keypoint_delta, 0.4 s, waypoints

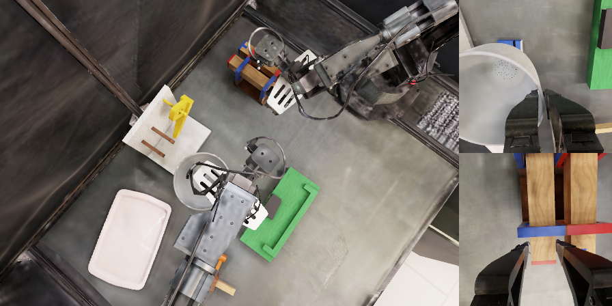R 114 685 282, -27 94 22, 62 -1 78, 28. L -14 645 21, -7 100 4, 76 8 -64, 5. Camera 766, 0 98 18, 100 0 0

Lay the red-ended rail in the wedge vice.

R513499489517500522483500479 L460458472498500508506501501
